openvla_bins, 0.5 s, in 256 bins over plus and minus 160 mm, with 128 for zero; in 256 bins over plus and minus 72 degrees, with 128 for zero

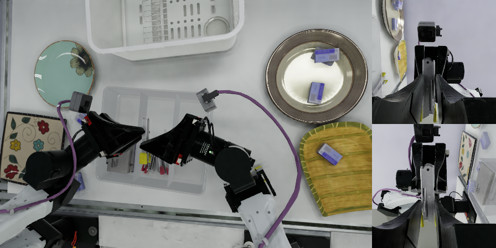R -73 37 546, -90 -38 21, 21 3 98, 18. L -96 12 552, 81 -57 -14, -20 -4 -98, 17. Camera 707, -20 -2 -98

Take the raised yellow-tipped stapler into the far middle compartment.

142 129 125 129 129 126 103 128 128 128 128 127 128 8
